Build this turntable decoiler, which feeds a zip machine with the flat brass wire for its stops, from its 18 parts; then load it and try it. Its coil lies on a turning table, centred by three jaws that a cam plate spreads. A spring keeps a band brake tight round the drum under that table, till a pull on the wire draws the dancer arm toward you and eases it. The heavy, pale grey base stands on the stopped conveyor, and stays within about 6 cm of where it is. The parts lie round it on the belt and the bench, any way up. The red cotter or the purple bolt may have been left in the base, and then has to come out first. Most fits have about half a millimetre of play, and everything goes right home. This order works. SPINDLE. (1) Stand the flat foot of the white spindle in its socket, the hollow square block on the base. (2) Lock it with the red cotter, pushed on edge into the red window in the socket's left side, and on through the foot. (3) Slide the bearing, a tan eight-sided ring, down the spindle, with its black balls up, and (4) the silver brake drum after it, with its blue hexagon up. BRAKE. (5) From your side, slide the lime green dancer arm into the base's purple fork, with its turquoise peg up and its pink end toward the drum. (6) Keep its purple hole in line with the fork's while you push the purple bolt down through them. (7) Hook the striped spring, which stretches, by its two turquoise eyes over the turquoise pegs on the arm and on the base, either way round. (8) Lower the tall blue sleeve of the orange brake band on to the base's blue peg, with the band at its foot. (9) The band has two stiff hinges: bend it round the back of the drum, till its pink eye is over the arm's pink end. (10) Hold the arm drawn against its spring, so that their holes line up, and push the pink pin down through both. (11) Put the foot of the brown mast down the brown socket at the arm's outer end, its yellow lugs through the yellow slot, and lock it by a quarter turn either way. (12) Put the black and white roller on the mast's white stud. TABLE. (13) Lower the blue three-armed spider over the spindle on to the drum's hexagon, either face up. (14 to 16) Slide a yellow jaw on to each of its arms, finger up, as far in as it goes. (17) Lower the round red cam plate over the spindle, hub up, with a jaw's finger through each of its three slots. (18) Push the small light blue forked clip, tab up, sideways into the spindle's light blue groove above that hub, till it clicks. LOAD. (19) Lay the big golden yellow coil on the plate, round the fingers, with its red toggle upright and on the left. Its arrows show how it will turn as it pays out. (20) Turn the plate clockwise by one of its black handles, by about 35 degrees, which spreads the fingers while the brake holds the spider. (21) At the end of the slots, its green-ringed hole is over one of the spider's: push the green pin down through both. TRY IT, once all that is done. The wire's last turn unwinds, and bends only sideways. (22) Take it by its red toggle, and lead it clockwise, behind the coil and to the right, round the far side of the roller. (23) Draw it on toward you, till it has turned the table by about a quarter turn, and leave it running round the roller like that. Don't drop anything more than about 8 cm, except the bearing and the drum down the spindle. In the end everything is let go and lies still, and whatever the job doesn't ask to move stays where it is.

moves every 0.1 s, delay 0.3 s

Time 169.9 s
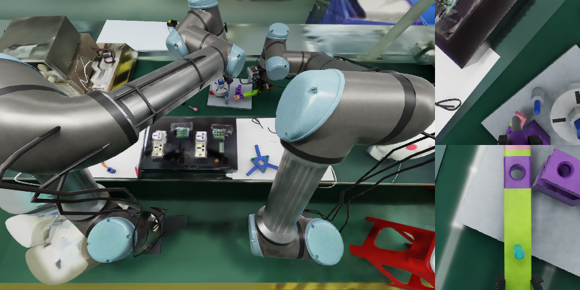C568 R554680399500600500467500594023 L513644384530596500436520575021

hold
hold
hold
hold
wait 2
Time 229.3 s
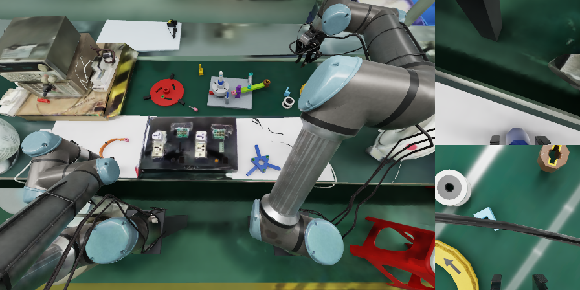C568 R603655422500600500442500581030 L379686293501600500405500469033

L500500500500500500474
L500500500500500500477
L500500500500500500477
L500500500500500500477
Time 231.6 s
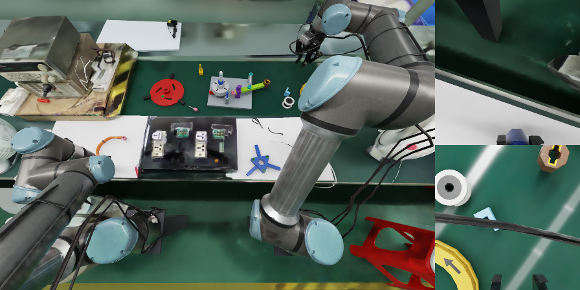C568 R603655422500600500442500581030 L379679293501600499405500469023

L500489501
L500493501
L500496501
L500498501
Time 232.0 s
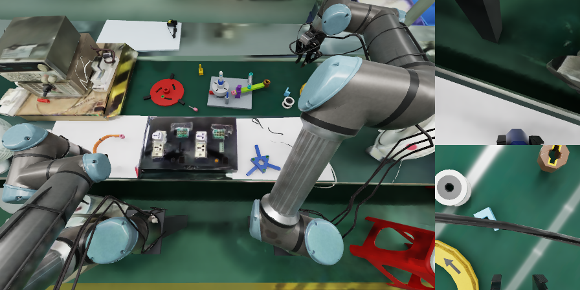C568 R603655422500600500442500581030 L379675293501600499405500469023

hold
hold
hold
hold
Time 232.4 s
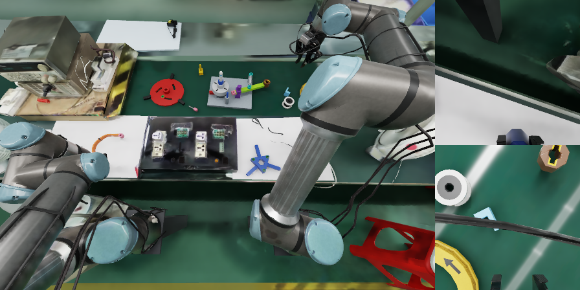C568 R603655422500600500442500581030 L379673293501600500405500469023

L501499504
L503495514500499500490
L508489530500497500490
L515481550500495500490
L525474570500492500490
L537468589500490500490
L551465606500488500490
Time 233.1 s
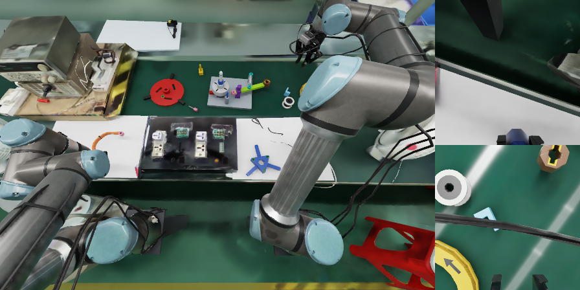C568 R603655422500600500442500581030 L380672296501600500405500468023

L544472586500490500490
L557472594500489500490
L573472602499488500490
L561478582499490500490
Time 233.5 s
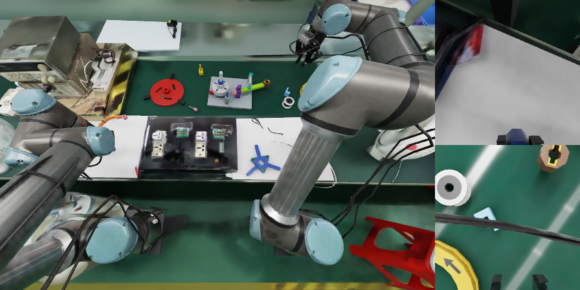C568 R603655422500600500442500581030 L387665316501600500408501460023

L580478592499489500490
L599479597499487500490
L584484578500490500490
L604486583500488500490
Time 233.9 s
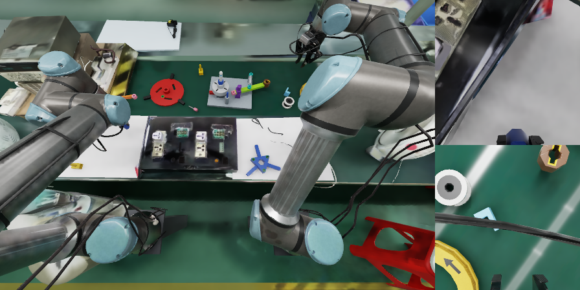C568 R603655422500600500442500581030 L402658339501600500412500452023

L622489582500487500490
L601492564500490500490
L619495563499488500490
L633498558499488500490
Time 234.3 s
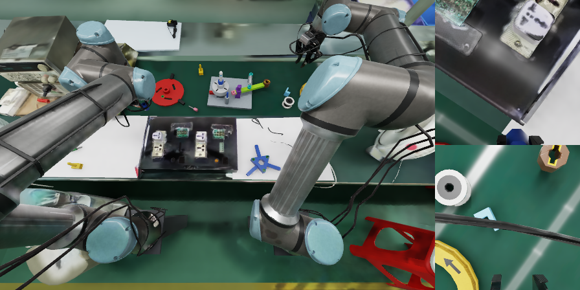C568 R603655422500600500442500581030 L423654360501600500417500444023

L608500544499490501490
L622503540500489501490
L628506532500489501490
L602506523500491500490
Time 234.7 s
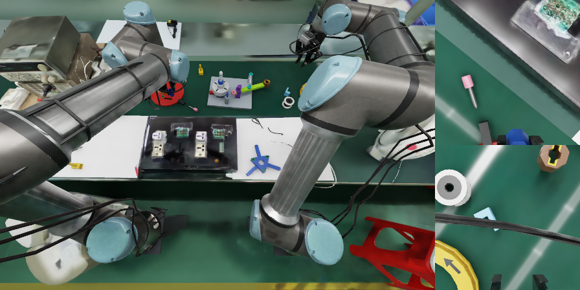C568 R603655422500600500442500581030 L452652377501600500423500436023

L607508518500491500490
L605509512500491500490
L603510507499491500490
L593510503499492500490
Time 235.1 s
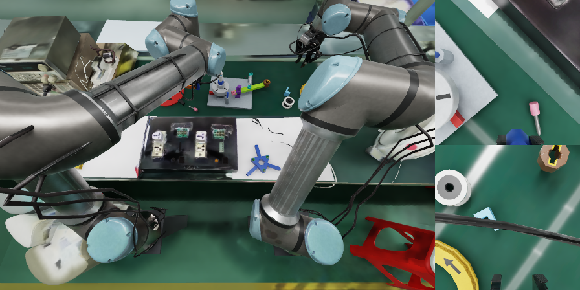C568 R603655422500600500442500581030 L480653386500600500429500430023

L571509500499494500490
L547507499500496500490
L527505499
L513503499
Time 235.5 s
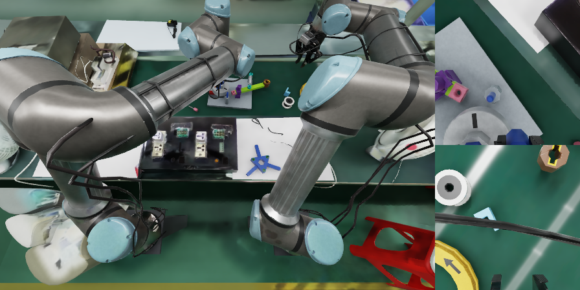C568 R603655422500600500442500581030 L504655389501600500434500425023

L506502500
L502501500
hold
hold
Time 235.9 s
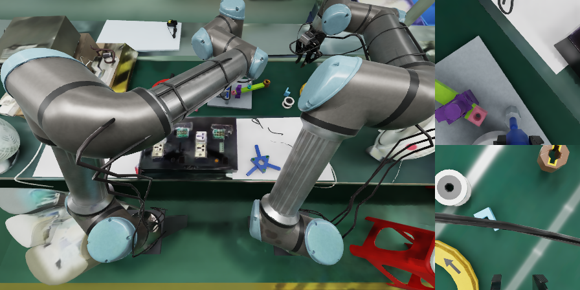C568 R603655422500600500442500581030 L513656388501600500436500423023

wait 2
L499502500
L499504500
L499506500
L499508500
L499508500
L499507500
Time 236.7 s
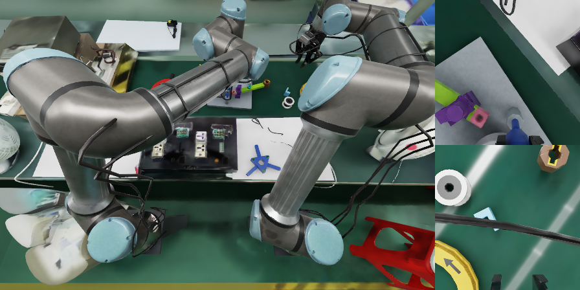C568 R603655422500600500442500581030 L513656388501600500436501423023

L499507500
L499506499
L499506499
L499506499
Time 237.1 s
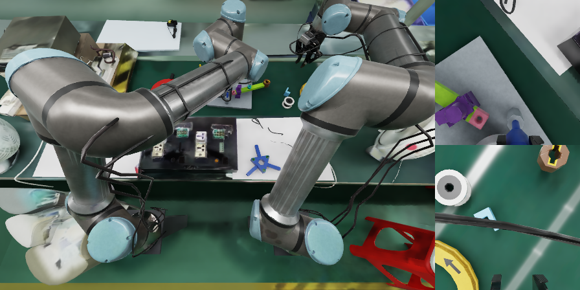C568 R603655422500600500442500581030 L513658389501600500436501423023

L499505499
L499504500
L499504500
L499504500
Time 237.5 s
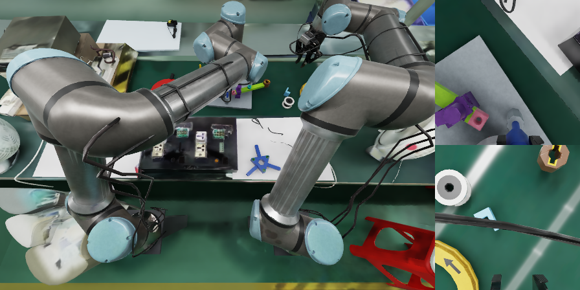C568 R603655422500600500442500581030 L513659388501600500436501423023

L499505499
L499505499
L499505499
L499505499
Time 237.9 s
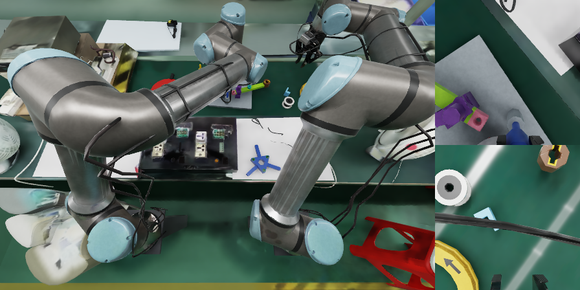C568 R603655422500600500442500581030 L513660389501600500436501423023

L499505500
L499504500
L499503500
L499502500
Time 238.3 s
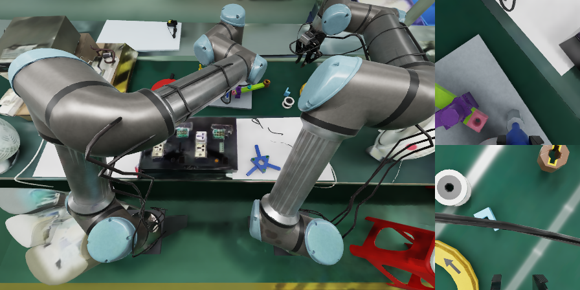C568 R603655422500600500442500581030 L513661388501600500436501423023

L499502499
hold
hold
hold
hold
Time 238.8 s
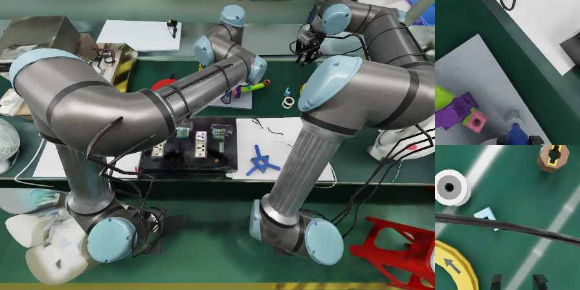C568 R603655422500600500442500581030 L513661388501600500436500423023

L500503500
L500506500
L500509501
L500512500
L500511500
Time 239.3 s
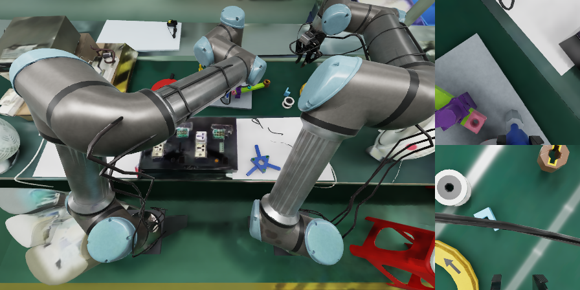C568 R603655422500600500442500581030 L513662388500600500436500423023

L500511500
L500511500
L501511500
L500510500499501500490
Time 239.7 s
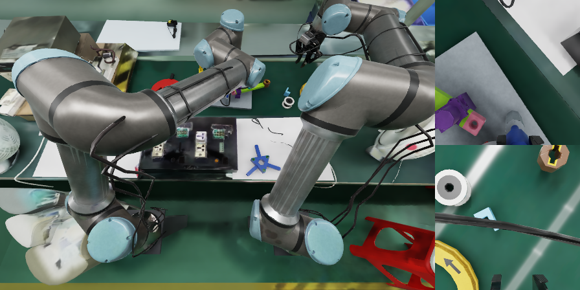C568 R603655422500600500442500581030 L513664388501600500436500423023

L500510500499502500490
L500509500499503500490
L500508500500504500490
L501507500500503500490
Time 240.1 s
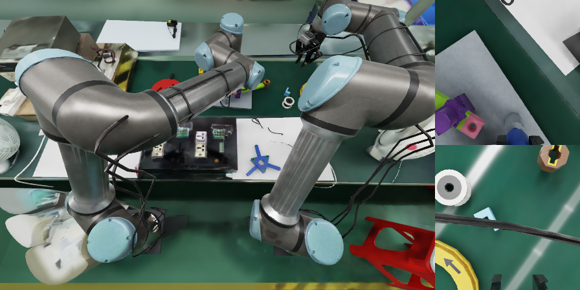C568 R603655422500600500442500581030 L513667388501600500436500423023

L501506500500504500490
L501506500500504500490
L501505500500504500490
L500505500500505500490
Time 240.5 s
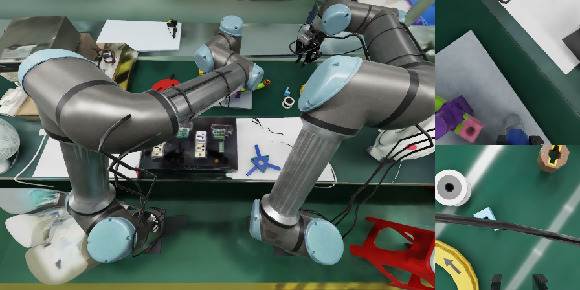C568 R603655422500600500442500581030 L513669388501600499434500425023

L500505500500505500490
L500505500500505500490
L500504500500504500490
L500503500500503500490
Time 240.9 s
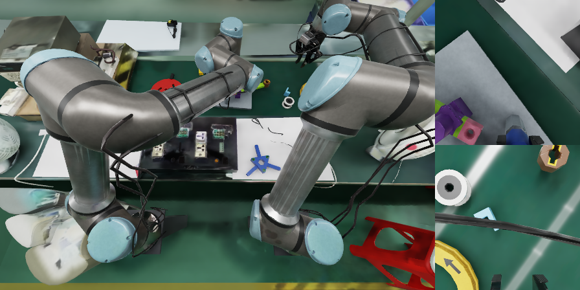C568 R603655422500600500442500581030 L513670388501600499432500427023

L500503500500503500490
L500504500500503500490
L501504500500504501490
L501504500500504501490
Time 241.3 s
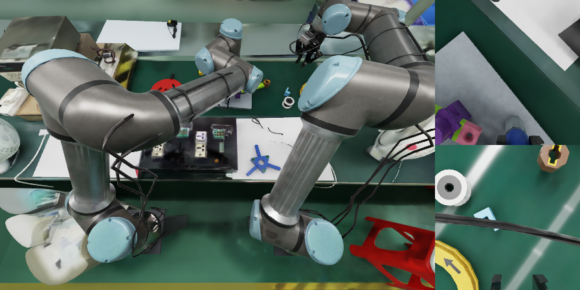C568 R603655422500600500442500581030 L513671388501600499429500430023

L501504500500504500490
L500504500500504500490
L500503500
L500502500
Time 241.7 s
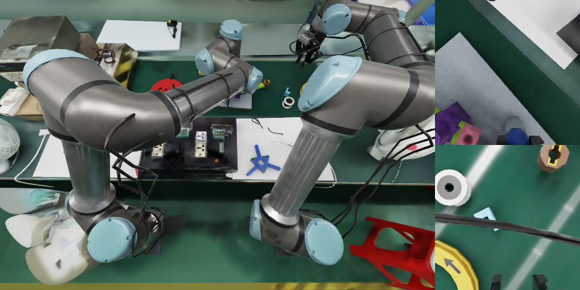C568 R603655422500600500442500581030 L513672388500600499427500432023

hold
hold
hold
hold
